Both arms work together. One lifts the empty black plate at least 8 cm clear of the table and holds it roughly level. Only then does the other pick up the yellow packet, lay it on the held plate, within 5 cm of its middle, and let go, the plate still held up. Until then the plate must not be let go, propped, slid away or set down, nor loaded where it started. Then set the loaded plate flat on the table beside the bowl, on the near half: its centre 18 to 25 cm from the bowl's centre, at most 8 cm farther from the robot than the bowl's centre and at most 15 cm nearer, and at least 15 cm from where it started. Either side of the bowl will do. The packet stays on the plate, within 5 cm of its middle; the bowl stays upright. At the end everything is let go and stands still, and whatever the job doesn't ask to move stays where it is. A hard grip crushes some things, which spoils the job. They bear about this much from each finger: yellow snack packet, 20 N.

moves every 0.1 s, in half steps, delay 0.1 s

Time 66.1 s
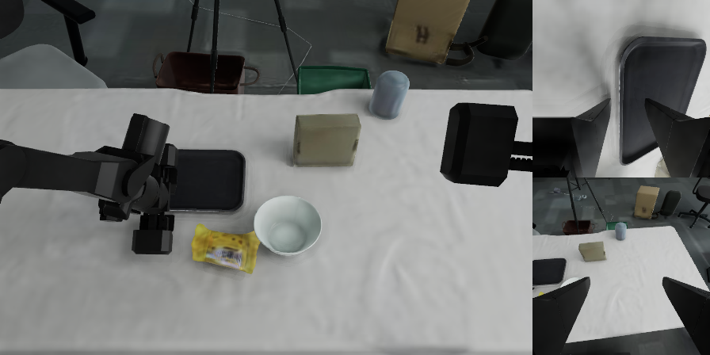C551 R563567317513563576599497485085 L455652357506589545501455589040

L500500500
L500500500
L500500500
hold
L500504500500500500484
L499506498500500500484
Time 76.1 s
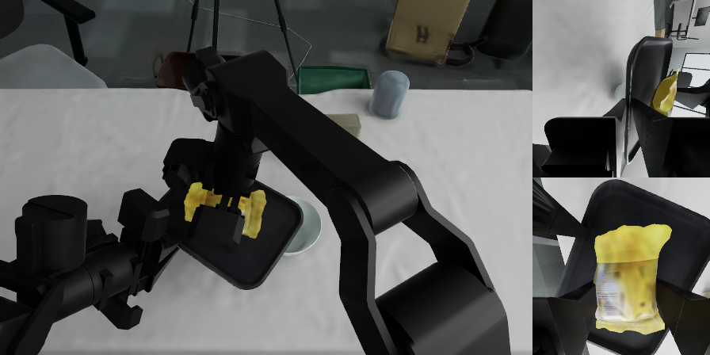C551 R485621330479597512520492598055 L470622321552555565532417545005

R500502500501500502514
R499502498500500500508
hold
hold
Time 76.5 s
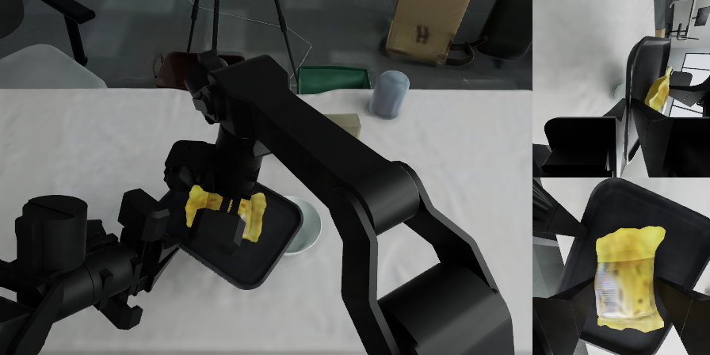C551 R485622330479597512520492598068 L470622321552555565532417545005

hold
hold
R500500500498500501513
R501498502500500500513
R500500500500500500506
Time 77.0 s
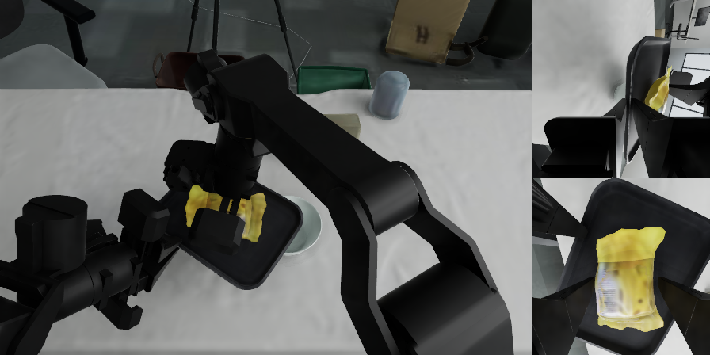C551 R485622330479597512520492598079 L470622321552555565532417545005

R499504498
hold
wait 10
R499490498
R500480500
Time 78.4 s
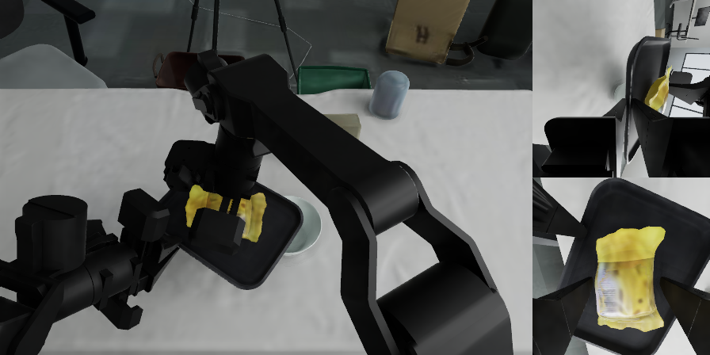C551 R485622330479597512520493598080 L470622321552555565532417545005

R505460496
R508446493
R518446490500504500500
R526452488503506501500
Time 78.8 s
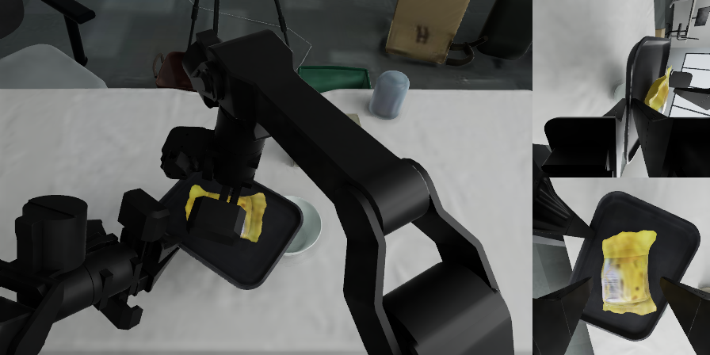C551 R486614329479597511520493598080 L470622321552555565532417545005

R554470485505524503500 L495500497
R576480483506540505500 L489500497
R613478480509564510500 L464508490500490500495
R637472474512578513500 L441518487500482500495
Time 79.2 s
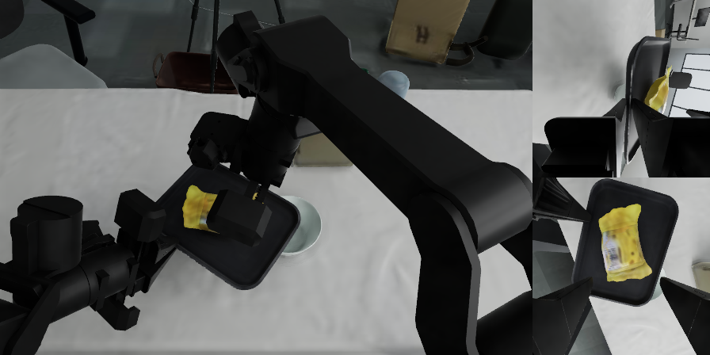C551 R498607326480596519539490592080 L468622320552555565532417545005

R654470471515588516500 L423538480498478501495
R659466472518592517500 L417550482500476500495
R658466470519594519500 L418562479498478501495
R656468468519596521500 L424566478497480503495
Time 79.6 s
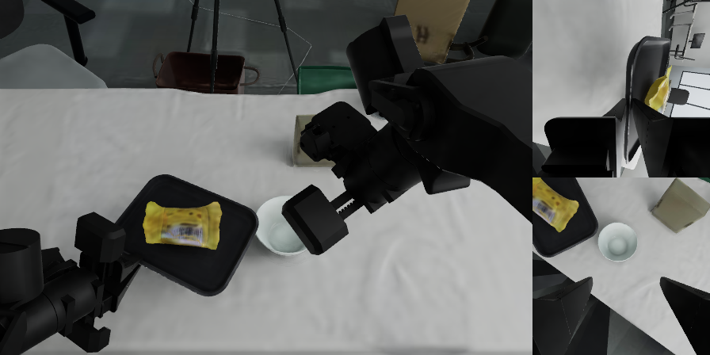C551 R529600321489591541585487551080 L453630317541556572524417551005

R630472474518580517500 L448566487483486507495
R607478479515566514500 L470568492470490511495
R565486486511540509500 L490558501459496515495
R535492491506520505500 L496552499453498519495
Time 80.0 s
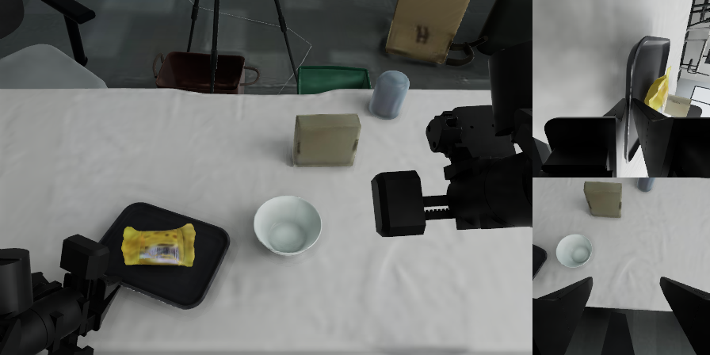C551 R553594316506585553600494500080 L444644314531568567524427564005

R511500496501508502500 L499534503459500517495
R504498499 L500526500464500513496
L500516500480500508496
L500512500493500504496
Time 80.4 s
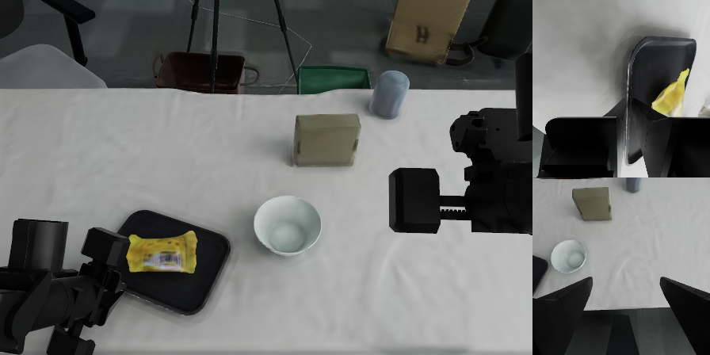C551 R556594315507584554600495494080 L444651315523585547530448580004

L499508498
hold
hold
hold
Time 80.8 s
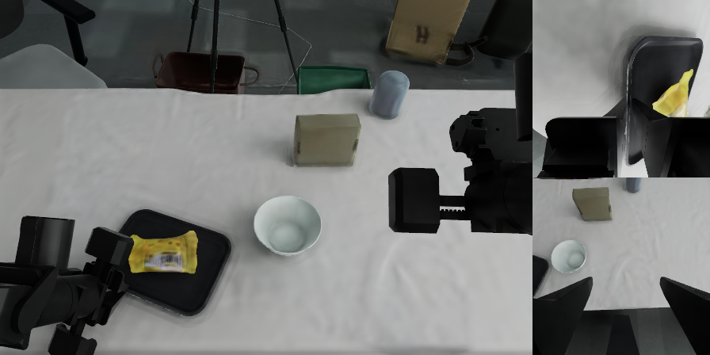C551 R556594315508584554600495494080 L444652315523586546531449580004

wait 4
L500496500500500500514
L500492500499500498505
L499488498500500500520
L498482501502500499510
L496470495500500500519
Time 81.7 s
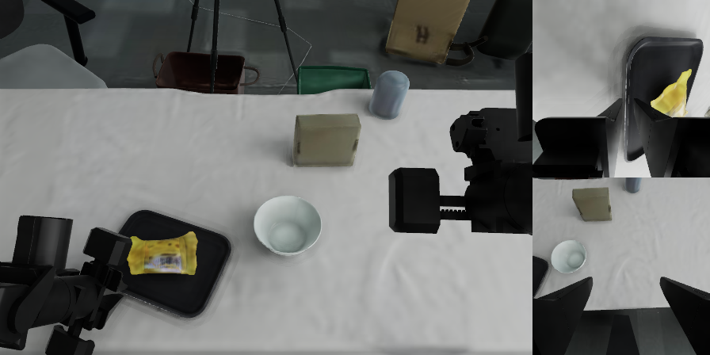C551 R556594315508584554600495494080 L444651314523587545531450581021

L493458492
L493434492
L493418492
L496416495
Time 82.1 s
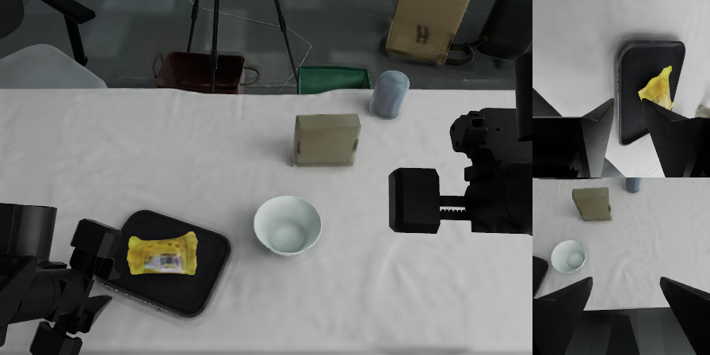C551 R556594315508584554600495494080 L442641312522587544531451581032

L500424500
L501448502
L501468502
L499486503
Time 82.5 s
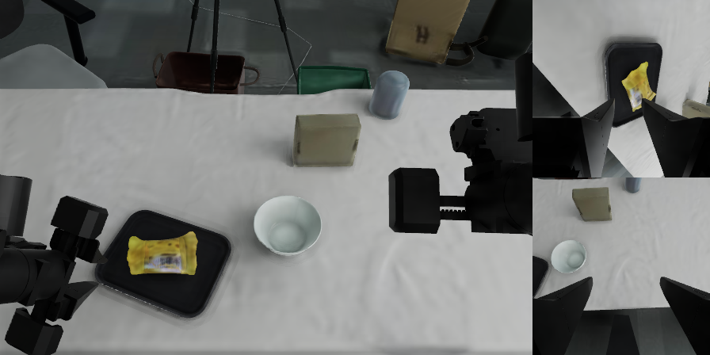C551 R556594315508584554600495494080 L442628312522587544531451581032

L501494502
hold
hold
hold
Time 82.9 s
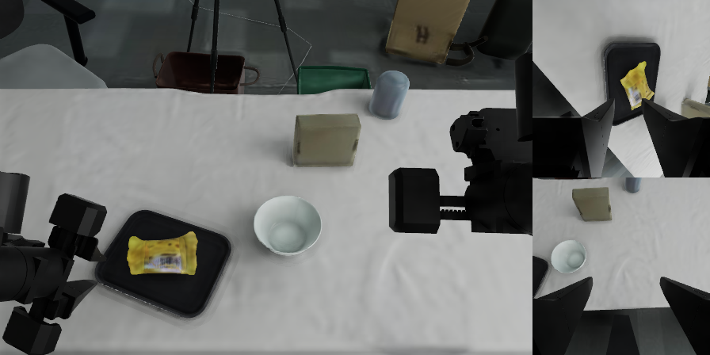C551 R556594315508584554600495494080 L442627312523587544531451581032

hold
hold
hold
hold
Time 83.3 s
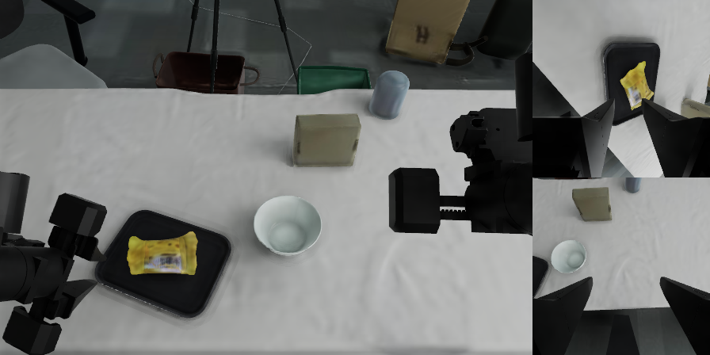C551 R556594315508584554600495494080 L442627312523587544531450581032

hold
hold
hold
hold
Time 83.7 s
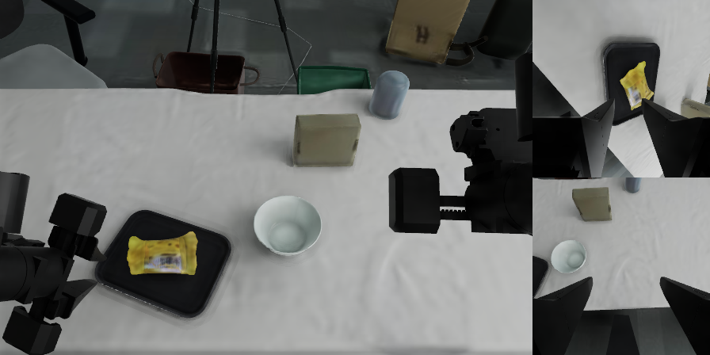C551 R556594315508584554600495494080 L442627312523587544531450581032

hold
hold
hold
hold
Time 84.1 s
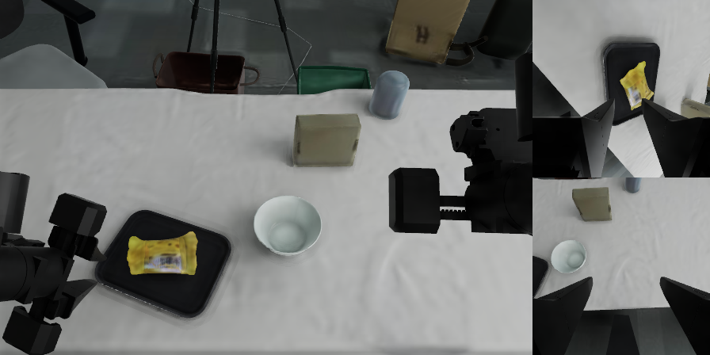C551 R556594315508584554600495494080 L442627312523587544531450581032

done
